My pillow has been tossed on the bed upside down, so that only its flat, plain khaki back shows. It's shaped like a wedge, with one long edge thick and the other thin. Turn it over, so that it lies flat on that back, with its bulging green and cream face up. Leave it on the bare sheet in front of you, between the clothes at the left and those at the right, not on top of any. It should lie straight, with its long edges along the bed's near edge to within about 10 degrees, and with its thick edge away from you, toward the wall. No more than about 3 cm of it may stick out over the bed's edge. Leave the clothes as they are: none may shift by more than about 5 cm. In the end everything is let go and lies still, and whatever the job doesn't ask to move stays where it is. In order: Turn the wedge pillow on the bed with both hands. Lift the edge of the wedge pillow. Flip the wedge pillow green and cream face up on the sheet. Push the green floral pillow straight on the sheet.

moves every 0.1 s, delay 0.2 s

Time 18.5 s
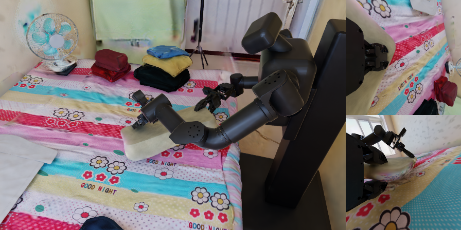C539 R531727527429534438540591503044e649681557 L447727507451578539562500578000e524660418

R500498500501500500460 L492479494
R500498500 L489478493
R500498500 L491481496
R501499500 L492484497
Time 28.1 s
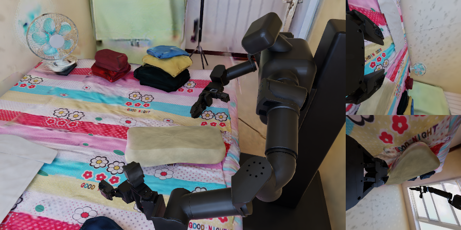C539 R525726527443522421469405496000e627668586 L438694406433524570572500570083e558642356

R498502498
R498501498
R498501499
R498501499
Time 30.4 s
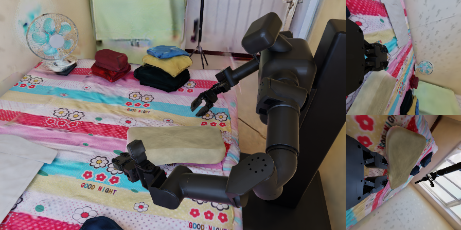C539 R528720526436524427434434536030e636662589 L442696425435537567572500569000e557638355

R514495496489507486536 L504500522497501498500
R515495496489507486523e514485504 L504500522497501498500
R515494495488507487511e513485504 L505503522497501497500
R515494495488507487500 L504501523497501498500
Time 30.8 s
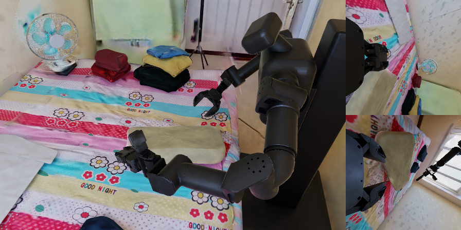C539 R533718525434526429427456552075e640655591 L443697434438542566573500569000e555639356

R515495495489506487500 L504502522497501498500
R516495495488506487500 L504502522497501498500
R516496496488507487500 L504502522497501498500
R517497495488507487500 L504502523497501498500
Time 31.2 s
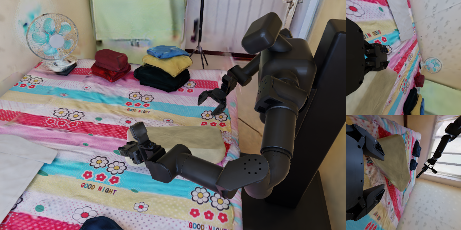C539 R538716523432526432427481566083e644649594 L445699442440548564573500568000e553642358

R517496494488507487500 L504502522497501497500
R517497494488507487500 L504502522497501497500
R516497494488507487500 L503502522497501498500
R516497495487507487500e504488502 L504503523497501498500
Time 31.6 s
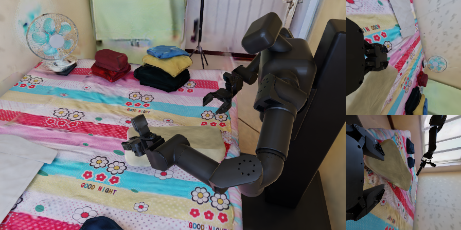C539 R544714522430527434433505574083e644642596 L447700450442552563574500568000e550645361

R516497494487507488500e505490501 L504503523497501498500
R516499495487508488500 L504503522497501498500e490514516
R516499495487508488500 L504504522497501497500e490514517
R517500494487507488500 L503503522497500497500
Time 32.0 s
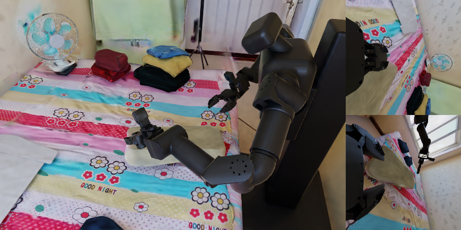C539 R550713520428529437446534577083e645637598 L449702460445558560574500567000e545649367

R516500494487507488500 L502503521497500498500
R516501494486507488500 L503505521497501498500
R516501493486508488500 L504507520497501497500
R514502494486508488500 L503506520497500497500
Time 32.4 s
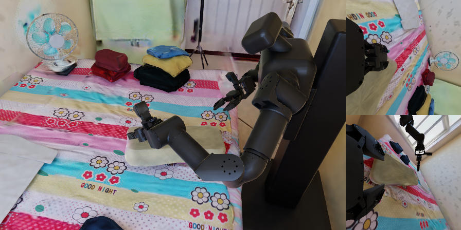C539 R556713519426530440463556574083e645634598 L451704469448562558575500566000e541654374

R514502493486508488500 L503507520497500497500
R512502494486508489500 L503507521497501497500
R512502494486508489500 L503508520496501497500
R511504495486508489500 L503508520497500498500
